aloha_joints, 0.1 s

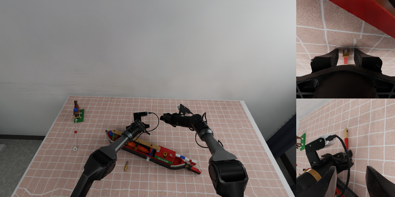R joints 8 114 -88 58 39 -23, 507 -111 169, 51 62 -60, 10 -73 -68, 36. L joints -30 147 -125 27 49 -53, 554 53 13, 54 9 -84, -14 99 1, 33. Camera -43 -37 890, 70 2 -71, 3 -100 0
[-0.516, 2.565, -2.189, 0.468, 0.849, -0.917, 0.33, 0.136, 1.982, -1.533, 1.012, 0.681, -0.404, 0.36]

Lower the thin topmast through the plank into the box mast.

[-0.512, 2.567, -2.194, 0.471, 0.836, -0.924, 0.34, 0.136, 1.982, -1.533, 1.012, 0.681, -0.404, 0.36]
